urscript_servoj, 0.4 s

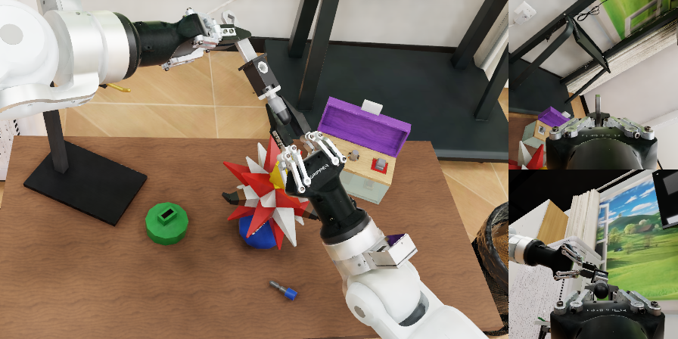R joints -69 73 -1 103 9 33 -2, 474 23 630, 67 51 55, 56 -83 9, 20. L joints 12 -25 22 -105 -136 34 -6, 549 67 682, 47 -84 -26, -33 -44 84, 7. Camera 3 199 1130, 58 -21 -79, -13 -98 16
servoj([-1.1960, 1.2688, -0.0144, 1.7962, 0.1544, 0.5696, -0.0315]) # right
rq_move(204) # right
servoj([0.2086, -0.4385, 0.3807, -1.8392, -2.3695, 0.5871, -0.1120]) # left
rq_move(237) # left

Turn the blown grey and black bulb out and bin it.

servoj([-1.2264, 1.3127, 0.0274, 1.8070, -0.4735, 0.5114, 0.2510]) # right
rq_move(255) # right
servoj([0.2090, -0.4389, 0.3812, -1.8419, -2.3708, 0.5873, -0.1110]) # left
rq_move(255) # left
